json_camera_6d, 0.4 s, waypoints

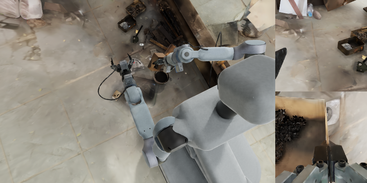R 114 -201 1311, -59 5 80, -78 23 -59, 2. L -115 -228 1151, -31 -84 45, 95 -31 9, 101. Camera 1439, -1 -21 -98
{"right": {"position": [0.114, -0.201, 1.311], "rotation": [0.209, 0.973, 0.100, -0.776, 0.228, -0.588], "gripper": 0.002}, "left": {"position": [-0.115, -0.228, 1.151], "rotation": [-0.066, -0.455, -0.888, 0.948, -0.306, 0.087], "gripper": 0.101}}

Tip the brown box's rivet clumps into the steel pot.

{"right": {"position": [0.138, -0.150, 1.311], "rotation": [0.227, 0.901, 0.370, -0.615, 0.427, -0.663], "gripper": 0.000}, "left": {"position": [-0.115, -0.228, 1.151], "rotation": [-0.066, -0.455, -0.888, 0.948, -0.306, 0.087], "gripper": 0.101}}
